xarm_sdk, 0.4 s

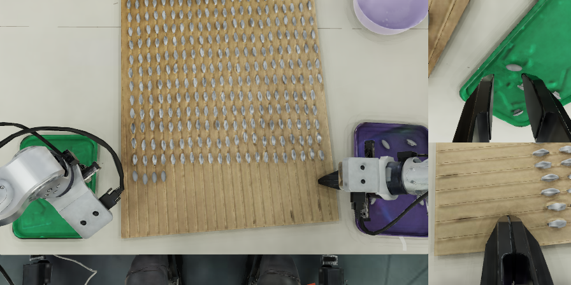R 244 -180 17, 3 72 -69, 100 -1 3, 0. L 231 218 42, 4 3 -100, -65 76 0, 24. Camera 146 12 721, 22 -1 -98, 2 -100 1
right.set_servo_cartesian([244.0, -180.0, 16.7, 177.4, -46.3, 91.2])
right.set_gripper_position(0)
left.set_servo_cartesian([231.5, 217.8, 41.6, -179.9, 3.2, -139.8])
left.set_gripper_position(251)

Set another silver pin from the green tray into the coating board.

right.set_servo_cartesian([238.2, -181.6, 7.9, 180.3, -45.3, 89.0])
left.set_servo_cartesian([228.9, 229.7, 35.6, -180.4, 9.5, -147.9])
left.set_gripper_position(246)
